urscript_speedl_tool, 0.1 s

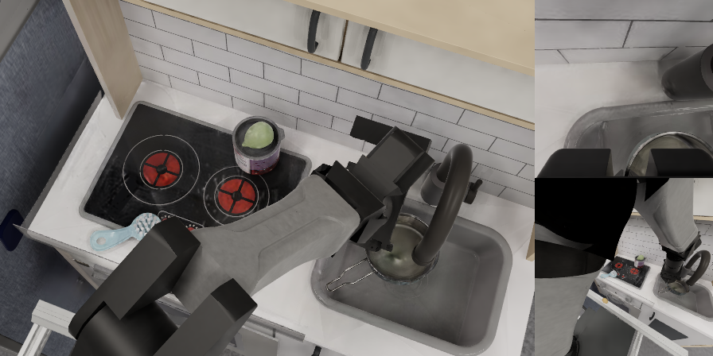R 136 837 274, 31 89 33, 89 -15 -43, 4. Camera 842, 0 92 40, 100 0 0

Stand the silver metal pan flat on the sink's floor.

speedl(in_tool([-0.034, -0.001, 0.050, 0.02, -0.01, 0.03]), a=5)
rq_move(255)
